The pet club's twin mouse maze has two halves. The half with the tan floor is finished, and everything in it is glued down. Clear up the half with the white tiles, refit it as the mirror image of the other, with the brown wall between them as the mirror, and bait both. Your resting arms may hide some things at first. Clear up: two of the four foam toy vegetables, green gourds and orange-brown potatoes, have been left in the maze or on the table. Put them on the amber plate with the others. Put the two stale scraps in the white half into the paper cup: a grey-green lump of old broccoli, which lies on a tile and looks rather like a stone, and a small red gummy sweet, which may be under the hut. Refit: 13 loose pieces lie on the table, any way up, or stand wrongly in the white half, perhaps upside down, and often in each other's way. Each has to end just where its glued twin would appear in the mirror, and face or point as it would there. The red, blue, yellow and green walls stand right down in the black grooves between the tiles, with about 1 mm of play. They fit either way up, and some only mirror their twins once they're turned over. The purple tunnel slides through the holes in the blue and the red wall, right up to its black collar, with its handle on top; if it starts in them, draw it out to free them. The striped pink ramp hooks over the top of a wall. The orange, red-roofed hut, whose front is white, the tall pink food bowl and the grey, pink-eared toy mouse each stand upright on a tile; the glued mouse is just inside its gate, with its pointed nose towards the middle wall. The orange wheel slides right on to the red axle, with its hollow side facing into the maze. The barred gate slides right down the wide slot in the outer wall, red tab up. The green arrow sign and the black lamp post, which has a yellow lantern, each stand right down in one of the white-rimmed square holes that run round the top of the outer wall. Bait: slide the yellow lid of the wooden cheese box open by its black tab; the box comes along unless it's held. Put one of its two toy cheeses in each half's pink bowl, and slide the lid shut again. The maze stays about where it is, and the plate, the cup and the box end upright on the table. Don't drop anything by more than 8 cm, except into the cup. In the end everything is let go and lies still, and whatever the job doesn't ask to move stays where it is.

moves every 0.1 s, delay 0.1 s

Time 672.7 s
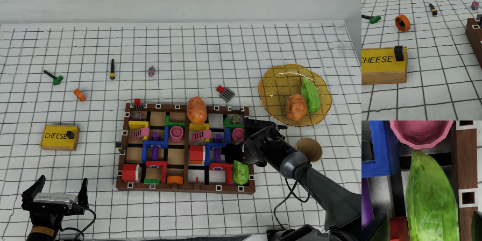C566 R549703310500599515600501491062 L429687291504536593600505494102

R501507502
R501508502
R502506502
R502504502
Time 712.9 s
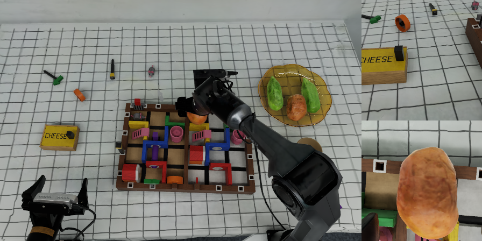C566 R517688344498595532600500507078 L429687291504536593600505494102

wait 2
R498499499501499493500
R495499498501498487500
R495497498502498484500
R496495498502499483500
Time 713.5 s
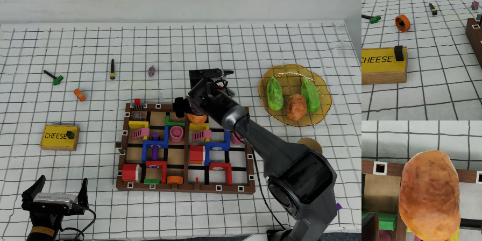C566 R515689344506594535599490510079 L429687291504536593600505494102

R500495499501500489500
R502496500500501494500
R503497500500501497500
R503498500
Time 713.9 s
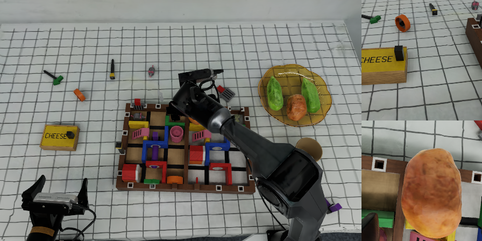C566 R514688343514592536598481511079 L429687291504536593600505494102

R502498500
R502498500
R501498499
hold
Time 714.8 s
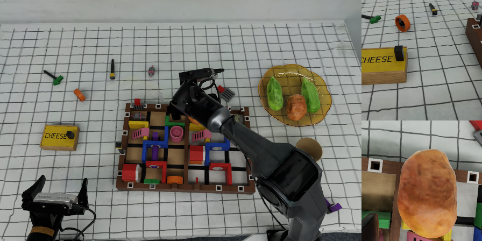C566 R515688343517591537597478509079 L429687291504536593600505494102

R497505497507504492500
R497505497507504492500
R499504497505503494500
R502504498502502497500
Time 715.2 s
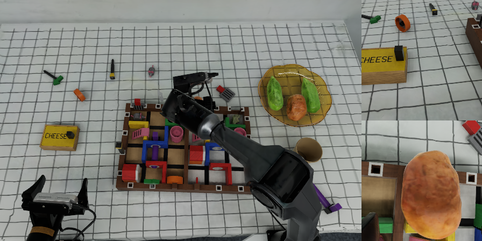C566 R513688343524587543596472504079 L429687291504536593600505494102

R503503499
R504503498
R504503498
R504504498
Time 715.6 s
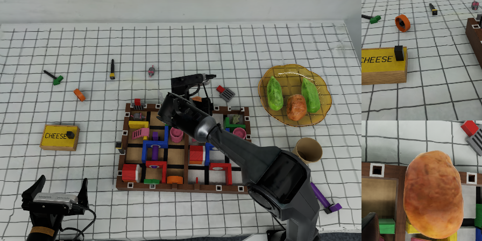C566 R513689342524587544596471503079 L429687291504536593600505494102

R503503499
R502501500
hold
hold
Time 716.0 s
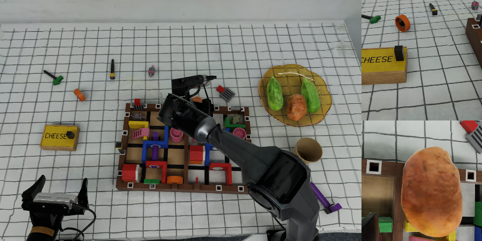C566 R514689342525587543596471503079 L429687291504536593600505494102

R505503500495500504500
R508505499491500508500
R509505499486500516500
R507502499484499523500
R503494503486499528500
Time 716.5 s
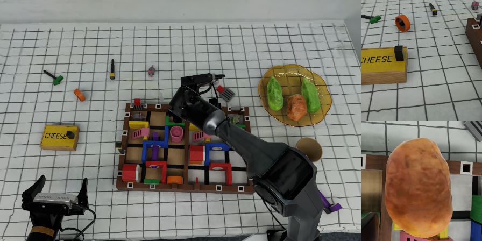C566 R519692342514595527599485503079 L429687291504536593600505494102

R499489506489498531500
R496485508494498527500
R494484508498498522500
R493487506501499514500
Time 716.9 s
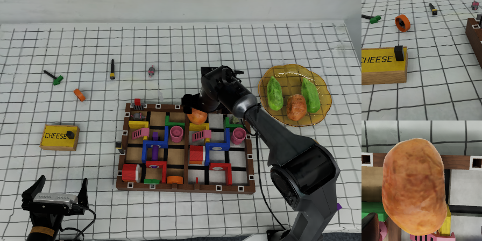C566 R521689344491598518600509502079 L429687291504536593600505494102

R493491503502499508500
R493493502502499505500
R493494502502498504500
R494494502503498503500
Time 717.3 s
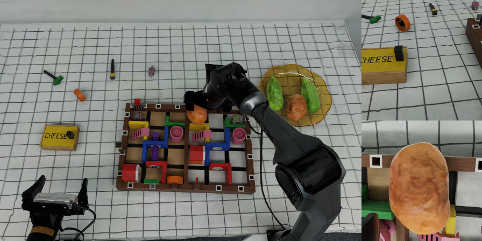C566 R520689344486598517599513502079 L429687291504536593600505494102

R494494502503499503500
R495495502502499502500
R496497501
R498498500
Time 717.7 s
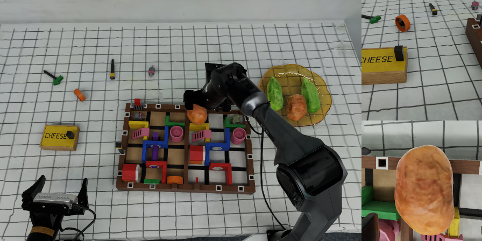C566 R520688345484597519599515503079 L429687291504536593600505494102

R498498501
R499498501
R499498501
hold
hold
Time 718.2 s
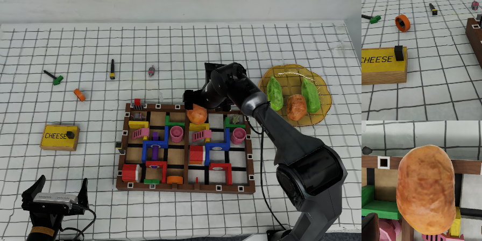C566 R519687345484597519599516504079 L429687291504536593600505494102

hold
hold
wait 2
R499504500498499499500
R498506502496498497500
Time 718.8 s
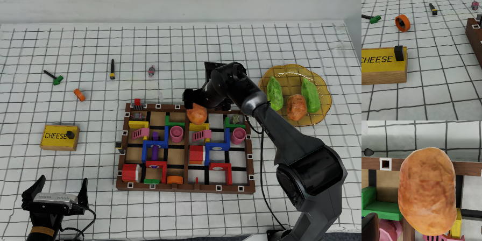C566 R519687346484597519599516504079 L429687291504536593600505494102

R498506501496498497500
R500510500496498497500
R500513499497499498500
R500514500
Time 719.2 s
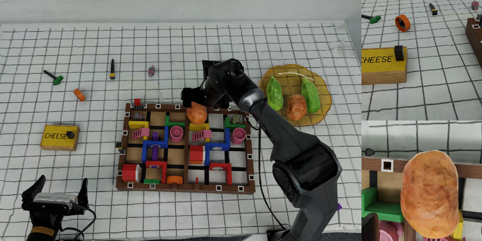C566 R518688346485597517599515505079 L429687291504536593600505494102

R500512500
R500513501
R500514502
R500515502
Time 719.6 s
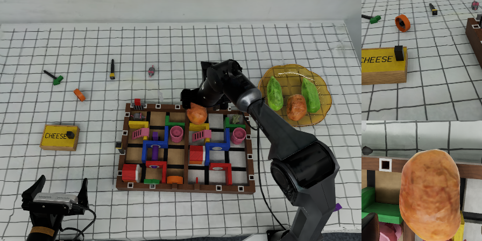C566 R518689346485597516599514506079 L429687291504536593600505494102

R500516501
R500516501
R500517501
R500517501
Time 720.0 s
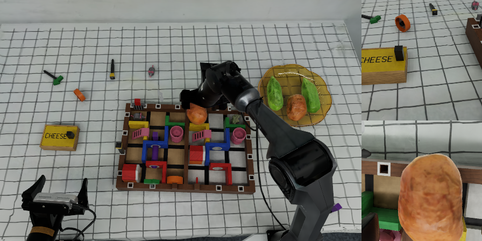C566 R517692347485597517599514505079 L429687291504536593600505494102

R500517500
R500517500
R500517500
R500517500
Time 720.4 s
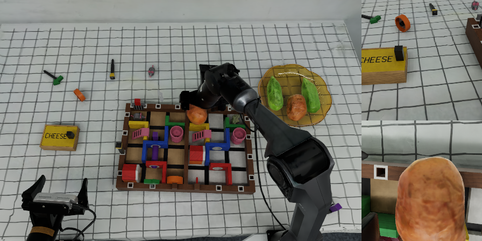C566 R517695348485597517599514505079 L429687291504536593600505494102

R500516500
R501513500
R502511499
R502509498
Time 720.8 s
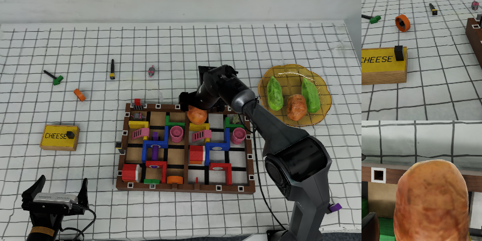C566 R517697348485597516599514506079 L429687291504536593600505494102

R501509498
R501508498
R501508499
R501507499
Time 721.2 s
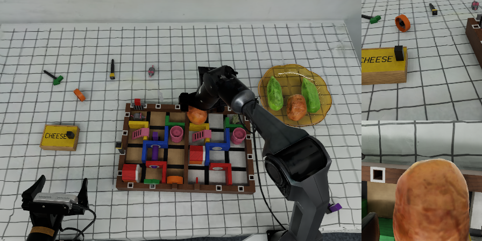C566 R517698348485598516599514505079 L429687291504536593600505494102

R501505499
R501502499
hold
hold
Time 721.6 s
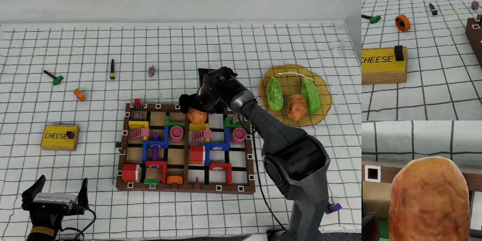C566 R517699347486598515599514505079 L429687291504536593600505494102

R500499500500500499460
R500499500500500500460
R500499501500500500460
R500499501500500500460
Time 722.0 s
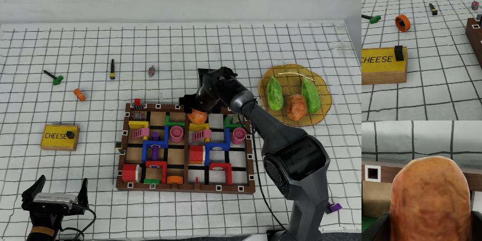C566 R517699347486598515599514505058 L429687291504536593600505494102

R500499500500500500460
R500499500500500500460
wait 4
R500486501
R500473501
